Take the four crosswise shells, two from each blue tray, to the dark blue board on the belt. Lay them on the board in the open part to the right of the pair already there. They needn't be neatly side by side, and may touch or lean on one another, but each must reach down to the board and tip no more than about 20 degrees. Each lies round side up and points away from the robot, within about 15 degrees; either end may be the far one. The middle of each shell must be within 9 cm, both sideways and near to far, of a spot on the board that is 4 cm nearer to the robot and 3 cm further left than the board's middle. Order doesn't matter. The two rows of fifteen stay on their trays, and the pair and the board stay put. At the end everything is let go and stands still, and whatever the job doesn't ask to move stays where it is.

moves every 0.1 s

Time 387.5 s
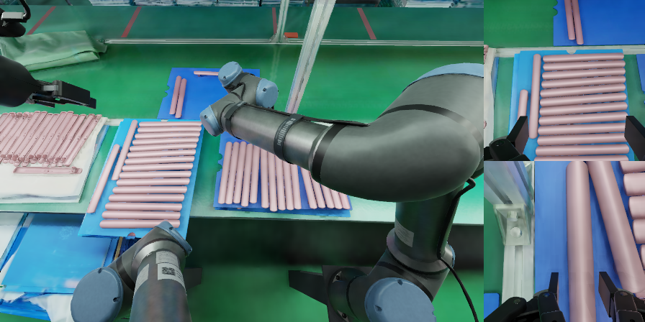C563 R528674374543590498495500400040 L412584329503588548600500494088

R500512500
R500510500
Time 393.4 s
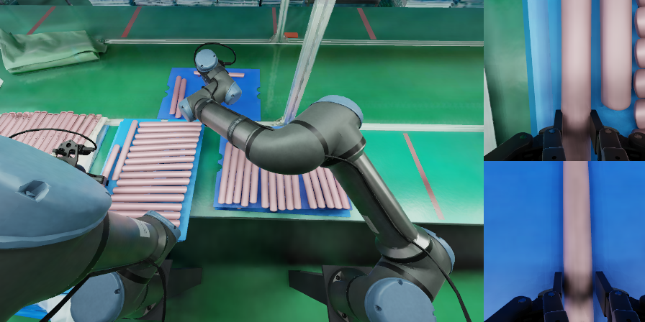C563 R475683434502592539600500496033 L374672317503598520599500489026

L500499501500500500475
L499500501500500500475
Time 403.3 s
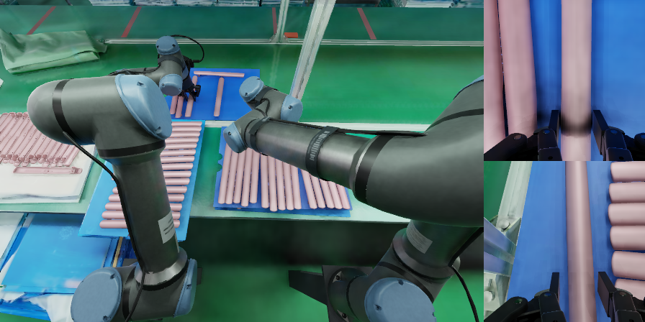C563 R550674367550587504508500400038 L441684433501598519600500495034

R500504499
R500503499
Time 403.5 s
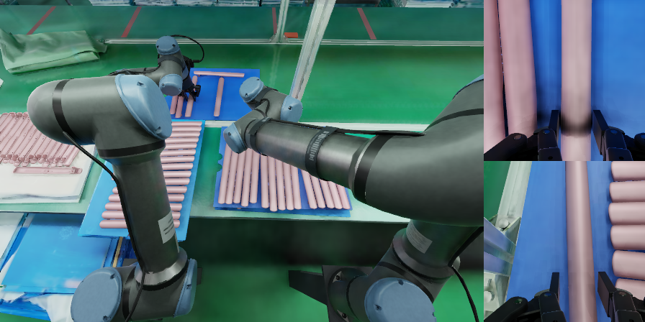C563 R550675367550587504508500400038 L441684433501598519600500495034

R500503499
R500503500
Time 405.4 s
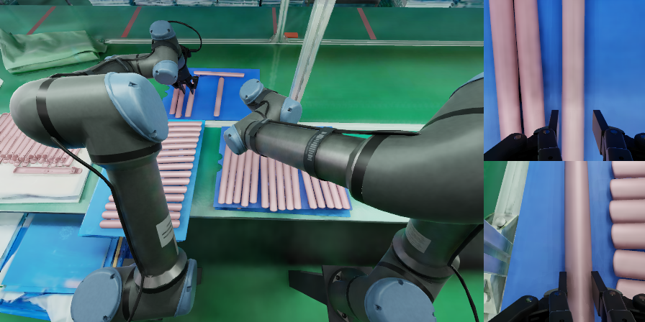C563 R550675367550586504508499400025 L441669431501598518600500495034

R495460498 L485458480
R491451497 L479466470499500500500
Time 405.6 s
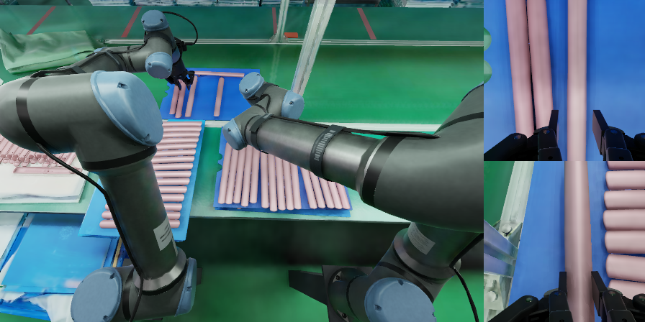C563 R550668366550586504508499400025 L438662427501598518600500495034

R472457488 L471482458
R456470480 L467490455498501500500
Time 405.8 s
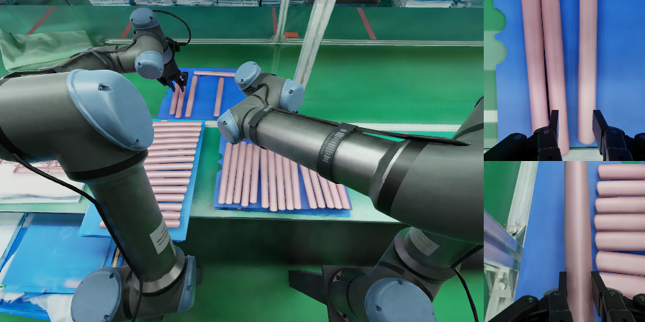C563 R545660364550586504508499400024 L433659420501599517600500495034

R437487471 L465496451
R432494469 L465494451499501501500
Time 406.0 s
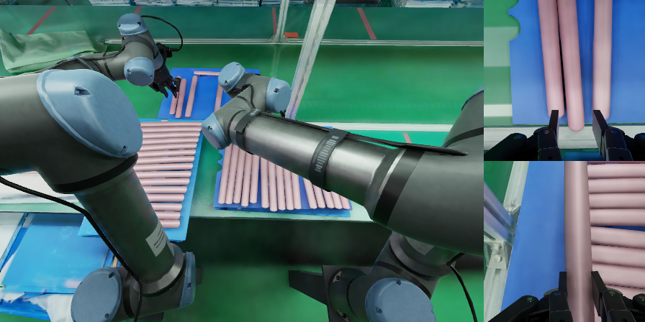C563 R536658360550586504508499400024 L428658413501599516600499495034

R426499481500494501490 L465492451499501501500
R425500494500488501490 L465490451498501500500
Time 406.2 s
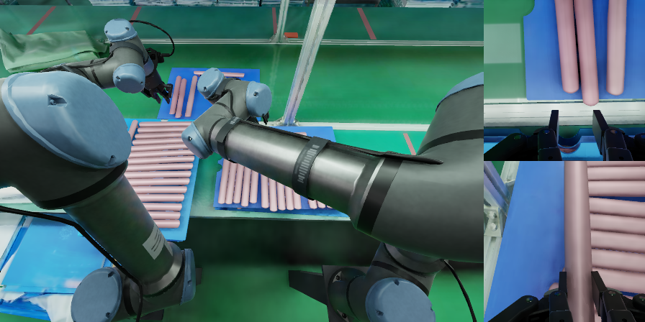C563 R520658356549587506512500401024 L420657401501599514600500494034

R428500521500477501490 L465486452
R434501537500472500490 L466484451498500500500
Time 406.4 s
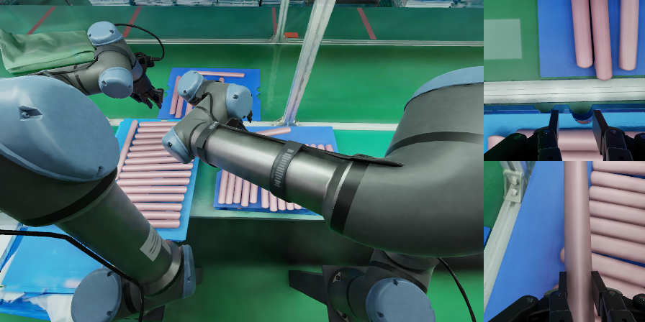C563 R507658360548587513527500404024 L414654392501599513600499494034

R444500556500467500490 L466482452
R450500561500466500490 L466481453498501501500
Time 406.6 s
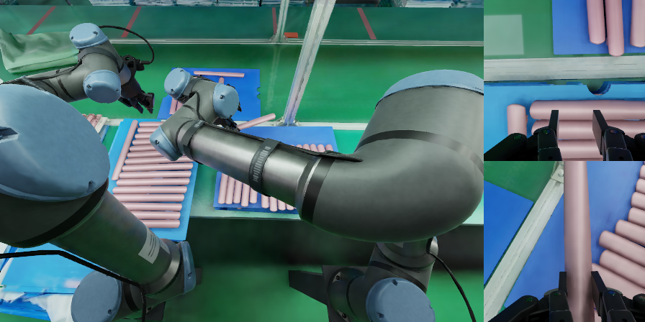C563 R496658370544587522546500411025 L408651383501599512600500494034

R458500567500465500490 L466480453
R461500569500465500490 L467479453
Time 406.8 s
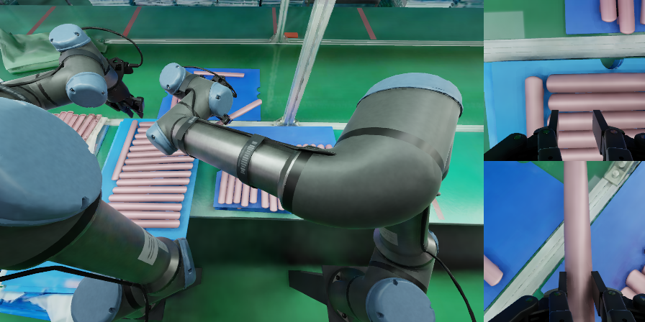C563 R489658382538587531565500424025 L402647375501599511600500493034

R463500570500465500490 L467478453499500500500
R463500570500464500490 L468477454498501500500
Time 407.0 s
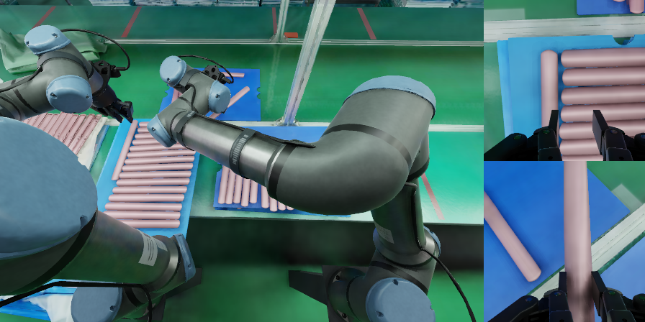C563 R482658395529587539580500440025 L396643366501599510600500493034

R463501570500464500490 L471478459
R463501570500465500490 L474481462
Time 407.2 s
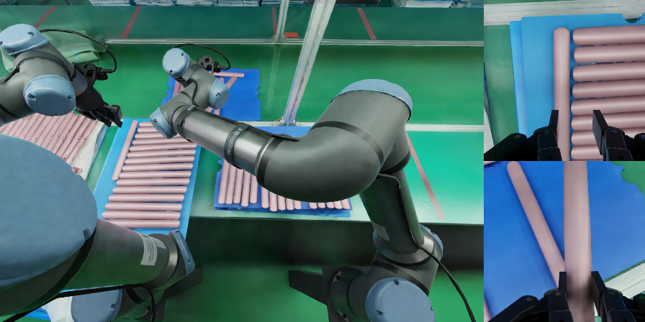C563 R475658408520587545592500460025 L391640358501600509600500492034

R465511564500468500490 L481486473
R469520558500471500490 L486490481499500500500
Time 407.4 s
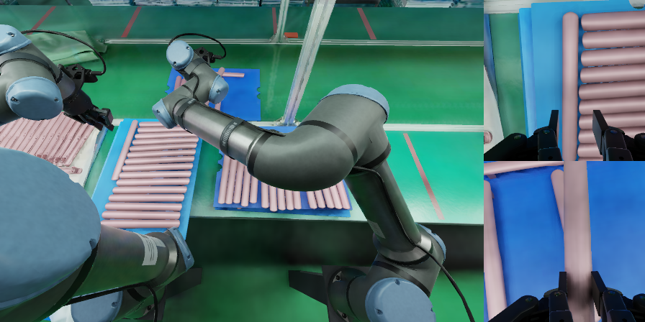C563 R469660420510587548598500479025 L387637353501600509600500492034

R479536540500479500490 L493495492
R486543526500487500490 L496498497
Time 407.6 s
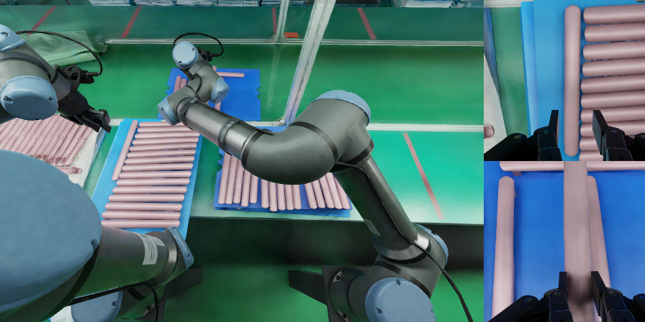C563 R465666427504587548600500492025 L386637352501600508600499492034

R495542510499495500490 L498499501
R497533504 L499499502
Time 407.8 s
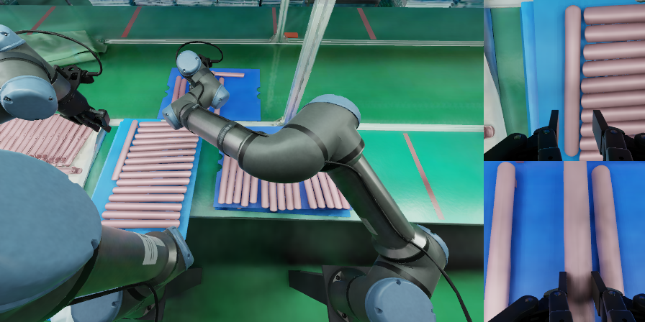C563 R464674429502588548600500495025 L386637352501600508600499492034

R500517500 L499499501
R500508500 L499499501
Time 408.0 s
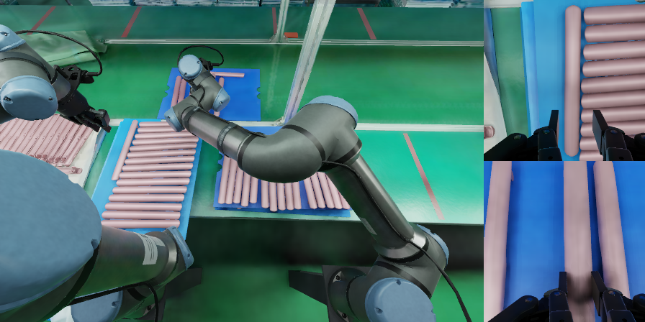C563 R464677429502588548600500495025 L386637352501600508600499492034

L499499501
L499499501
L499499501
L499499501
hold
R500505500 L500508504
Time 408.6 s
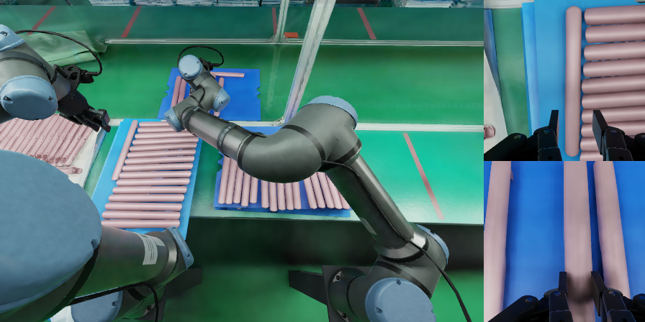C563 R464677429502588548600500495025 L386636352501600508600500492034

R500508500 L501516507
R500511500 L502534514
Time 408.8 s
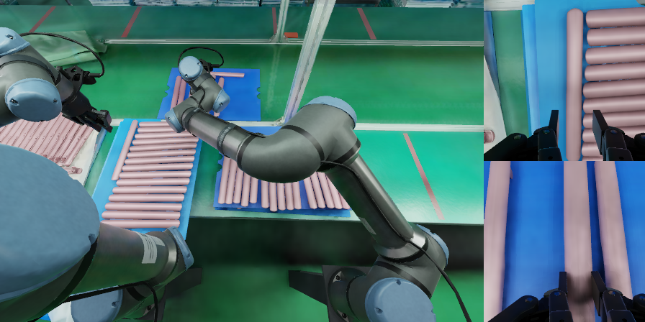C563 R464678429502588548600500495025 L386639353501600509600500492034

R500511499 L503545518
R500510499 L504553519
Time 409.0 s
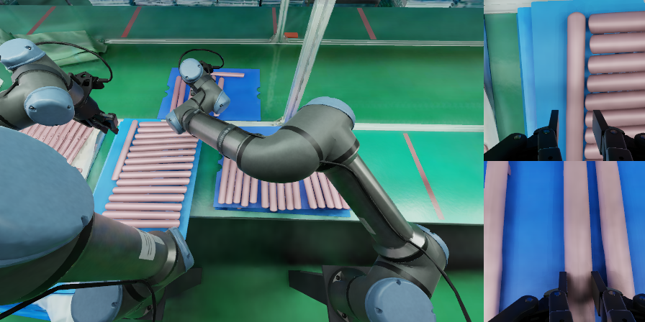C563 R464680429502588548600500495025 L386648357501600509600500492034

R500508499 L504552517
R500506499 L503546511500501500500
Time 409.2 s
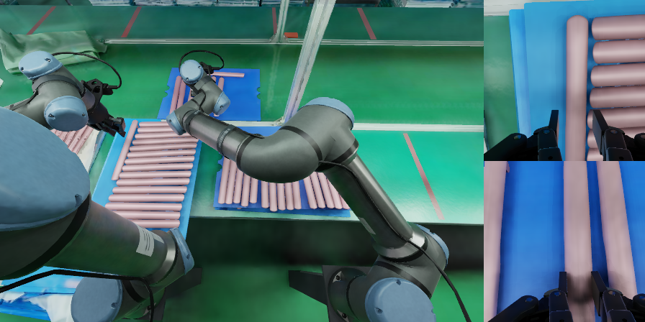C563 R464681429502588548600500495025 L387657361501600509600500492034

R500505499 L502540506
R500504499501500500514 L501528501
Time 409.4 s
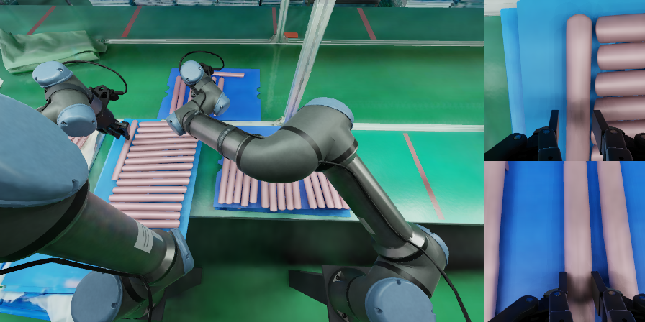C563 R464682429502588548600500495025 L387664362501600509600500491034

R500503499501500500508 L501521500
R500502499500500500508 L501510499
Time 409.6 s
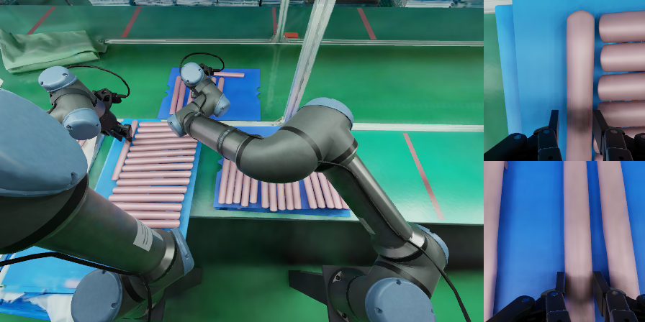C563 R464683429502587549600500495032 L387667362501600509600500491034

L502506499
L501502499
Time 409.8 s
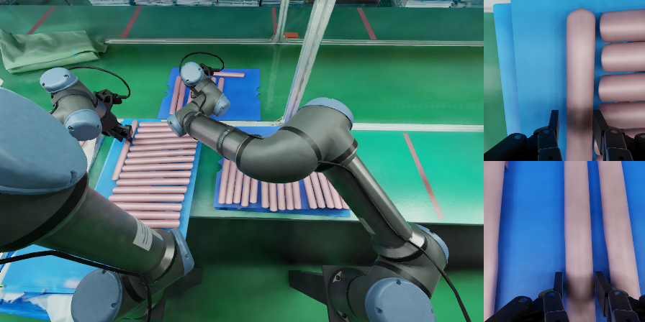C563 R464683428502588548600500495032 L387667362501600509600500491034

L501502499
L501502499
L501502499
L501502499
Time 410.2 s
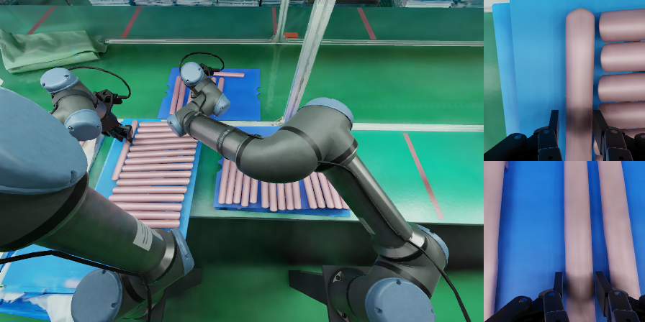C563 R464683428502588548600500495032 L387667362501600509600500491034

hold
L499501500500499500500
L496501500
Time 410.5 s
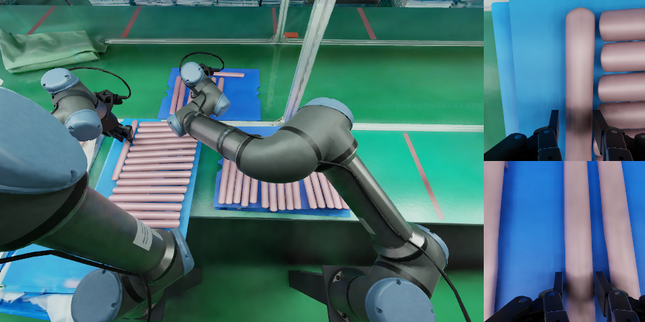C563 R464683428502588548600500495032 L387668362501600509600500491034

L495501500500498500500
L494501500499498500500
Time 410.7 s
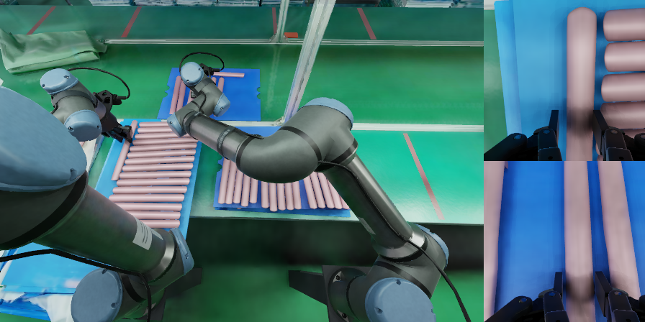C563 R464683428502588548600500495032 L387668361501600509600500492034

L495500501500497500500
L495500501
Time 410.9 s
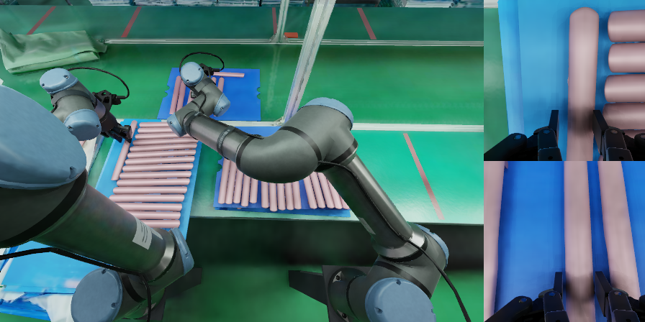C563 R464683428502588548600500495032 L386668362501600508600500494034

L496500500
L497501500500499500500
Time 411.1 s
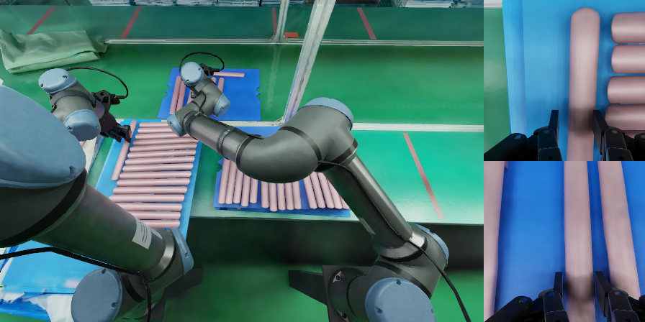C563 R464683428502588548600500495032 L385668362500600509600500495034

L497501500
L497502500
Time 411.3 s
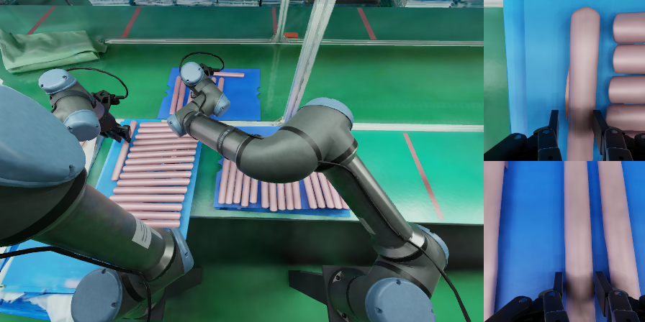C563 R464683428502588548600500495032 L385668362500600509600500495034

L498502500
L498502500
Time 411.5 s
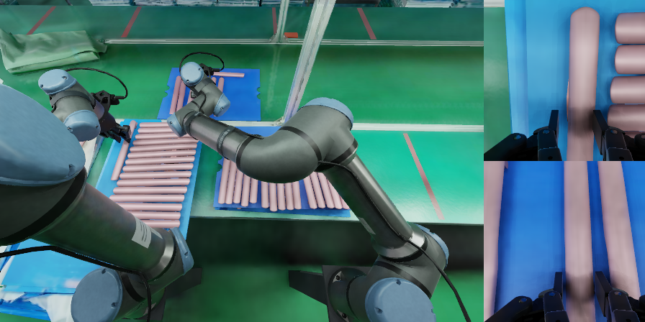C563 R464683428502588548600500495032 L384669362500600509600500495034

L499503500
L500503499
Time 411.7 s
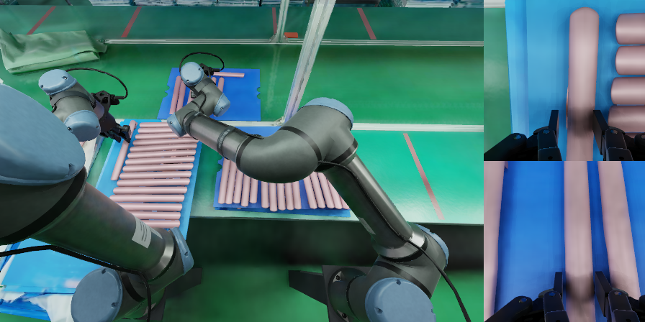C563 R464683428502588548600500495032 L384669362500600509600500495034

L500504499
L500504498
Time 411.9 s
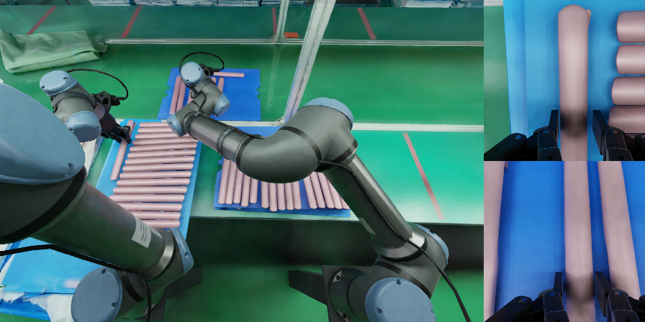C563 R464683428502588548600500495032 L384669362500600509600500495034

L499502500
L499501500
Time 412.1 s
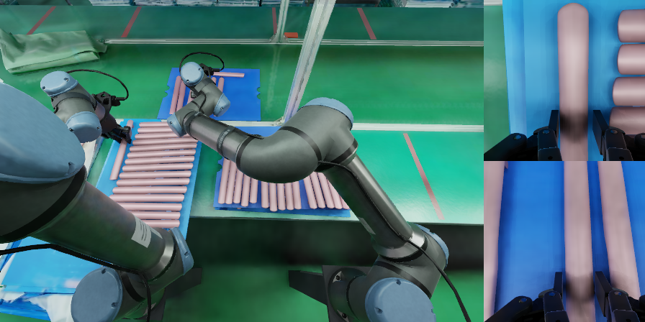C563 R464683428502588548600500495032 L384670362500600509600500495034

L499501500
L499501500500499500466
